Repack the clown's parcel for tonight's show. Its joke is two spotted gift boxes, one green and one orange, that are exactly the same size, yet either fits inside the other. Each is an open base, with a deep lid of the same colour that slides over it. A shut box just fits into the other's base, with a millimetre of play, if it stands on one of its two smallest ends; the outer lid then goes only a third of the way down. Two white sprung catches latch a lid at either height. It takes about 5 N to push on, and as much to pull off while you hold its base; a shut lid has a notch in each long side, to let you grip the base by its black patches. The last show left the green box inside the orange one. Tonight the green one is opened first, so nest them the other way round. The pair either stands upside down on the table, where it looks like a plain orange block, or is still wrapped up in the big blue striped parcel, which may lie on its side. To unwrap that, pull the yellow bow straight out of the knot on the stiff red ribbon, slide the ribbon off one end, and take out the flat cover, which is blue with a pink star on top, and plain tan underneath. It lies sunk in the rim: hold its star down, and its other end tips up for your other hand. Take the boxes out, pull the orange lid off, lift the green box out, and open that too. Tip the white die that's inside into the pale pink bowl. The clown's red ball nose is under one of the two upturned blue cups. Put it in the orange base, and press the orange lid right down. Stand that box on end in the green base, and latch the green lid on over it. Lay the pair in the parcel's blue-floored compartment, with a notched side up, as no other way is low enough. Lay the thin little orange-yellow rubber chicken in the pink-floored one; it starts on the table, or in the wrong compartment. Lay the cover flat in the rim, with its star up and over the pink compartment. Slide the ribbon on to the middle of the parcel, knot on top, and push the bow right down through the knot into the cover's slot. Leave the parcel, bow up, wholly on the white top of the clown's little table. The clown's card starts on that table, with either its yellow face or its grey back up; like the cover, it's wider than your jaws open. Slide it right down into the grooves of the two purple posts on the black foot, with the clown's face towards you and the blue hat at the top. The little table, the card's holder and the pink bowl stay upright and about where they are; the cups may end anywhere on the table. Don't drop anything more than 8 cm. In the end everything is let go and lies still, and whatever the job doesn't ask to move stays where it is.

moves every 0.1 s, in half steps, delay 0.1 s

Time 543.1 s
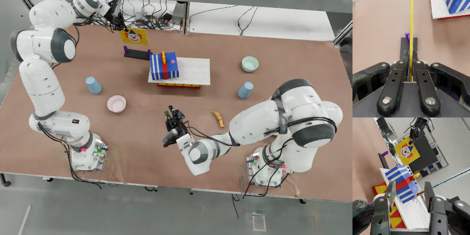C566 R496726363456500590545414522040e602634314 L429732501555584502487511401004e382643384

L491564543508506503496
L493558537508506501496
L494554533506506500496
L494550529504504500496
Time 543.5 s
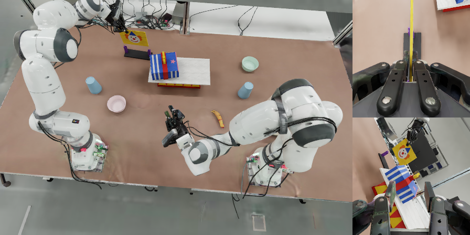C566 R496726363456500590545414522040e602634314 L428737504553585503484514402004e382646387

L496548526
L496546526
L496546524
L496546524
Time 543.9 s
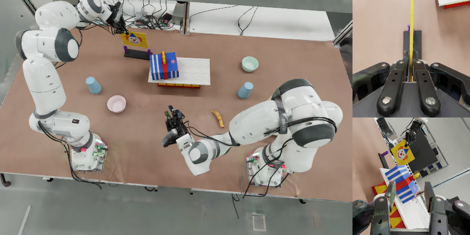C566 R496726363456500590545414522040e602634314 L428741504553585503484514402004e382647388

L496540524
L498536522
L498530522
L498528522
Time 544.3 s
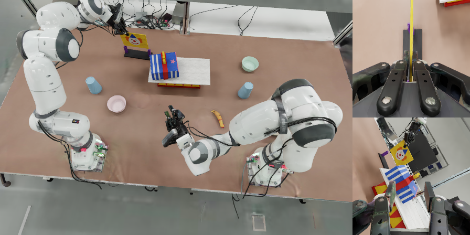C566 R496726363456500590545414522040e602634314 L428743504553585503484514402004e382648389

L498526522
L496526522
L496526522
L498524520
L499518516
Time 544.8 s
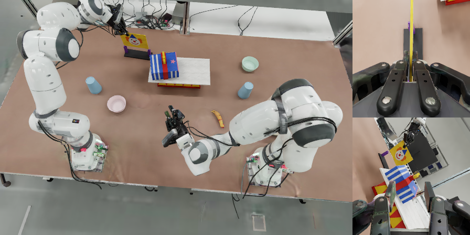C566 R496726363456500590545414522040e602634314 L428744505553585504483515402004e382648390

L503508512
L505500508
L504494504
L504494502
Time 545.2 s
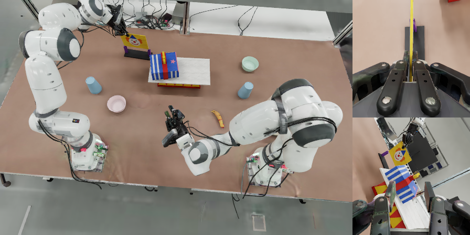C566 R496726363456500590545414522040e602634314 L427747507553585504483515403004e382650392

L504496502
L504496500
L504498500
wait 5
L502502502502500500497
L500508502504500498497
L500512502
L500516502504498498497
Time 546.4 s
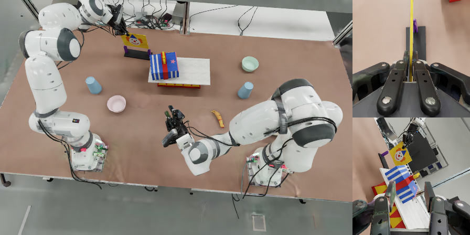C566 R496726363456500590545414522040e602634314 L428747507553585504483516403004e382650392

L500518498
L502516494
L501514490
L501512488
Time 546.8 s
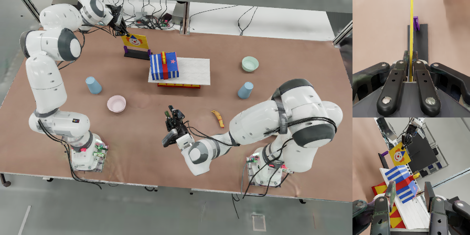C566 R496726363456500590545414522040e602634314 L427749509553585506483517403004e382651393

L501512488498498498497
L501512486
L501514486
L501518486496498498497
L501516484
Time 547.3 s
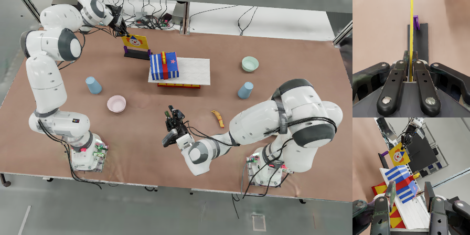C566 R496726363456500590545414522040e602634314 L427750509553585506483517403004e382651393

L501516484
L501514484
L501514484
L501514484
L501514484
L501514484
L503514486
L503514486
L503512486
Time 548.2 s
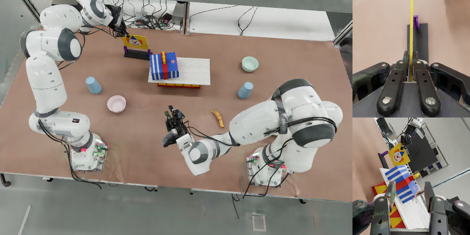C566 R496726363456500590545414522040e602634314 L427750508554584506484517403004e382651393

L503510488
L505510488
L505510488
L503500490
L503492492
L504484496
L504474498
L502466500
L502456502
L500448504500500500496
L498444506
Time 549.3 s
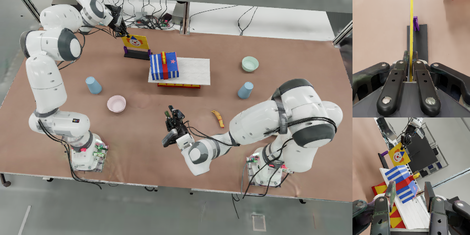C566 R496726363456500590545414522040e602634314 L428750508554584506484517403004e382651393

L498454500502498502496
L497466492
L497474490
L499480486502496504496
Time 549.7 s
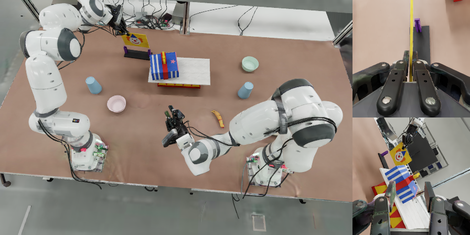C566 R496726363456500590545414522040e602634314 L428748509554584506484518403004e382651392

L499486482
L499486482504496504496
L497480482
L497474486
